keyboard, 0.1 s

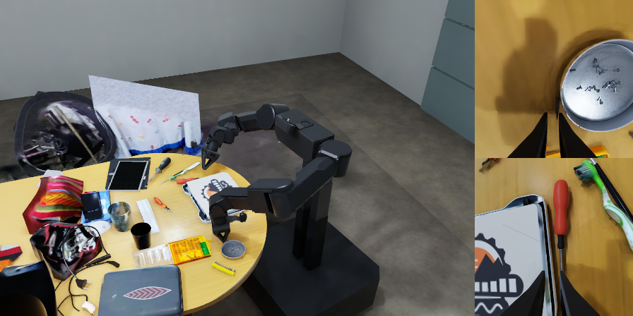R -154 1203 1683, -37 85 -37, -32 26 91, 15. L -54 1251 1262, 15 99 -5, 9 -7 -99, 12. Base. Camera 1272, 0 56 83, 100 0 0

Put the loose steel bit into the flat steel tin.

L> d1 z7
